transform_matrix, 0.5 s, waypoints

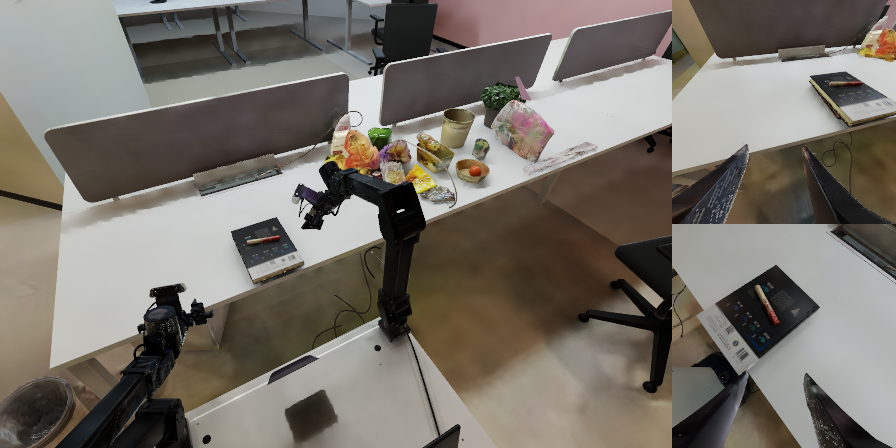R 395 -220 149, 41 46 -78, 74 -67 -1, 59. L 268 202 135, 90 -23 -38, -25 -97 -1, 60. Camera -381 94 906, 65 -35 -68, -47 -88 0
right matrix: 0.530 0.741 0.412 0.395 0.579 -0.672 0.463 -0.220 0.620 -0.007 -0.785 0.149; gripper: 0.059
left matrix: 0.362 -0.255 0.897 0.268 -0.108 -0.967 -0.231 0.202 0.926 -0.013 -0.377 0.135; gripper: 0.060

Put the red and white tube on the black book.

right matrix: 0.526 0.738 0.423 0.398 0.569 -0.675 0.470 -0.218 0.632 -0.006 -0.775 0.152; gripper: 0.060
left matrix: 0.373 -0.269 0.888 0.266 -0.105 -0.963 -0.248 0.199 0.922 -0.001 -0.387 0.132
